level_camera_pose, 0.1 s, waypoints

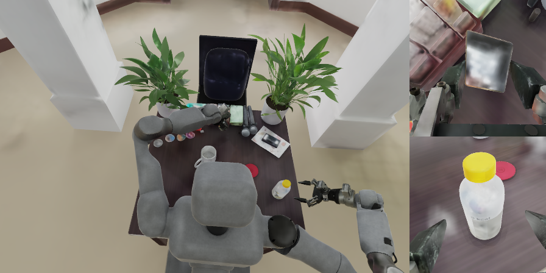R 485 1107 378, -75 57 34, 42 0 91, 88. L 133 1154 808, 31 87 38, 61 13 -78, 47. Camera 1245, 1 85 53, 100 -1 0
R621777345425557534542500591088 L533788452531587538561513422047

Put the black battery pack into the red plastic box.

R621777345425557535542500591088 L521787453519588543577514438033
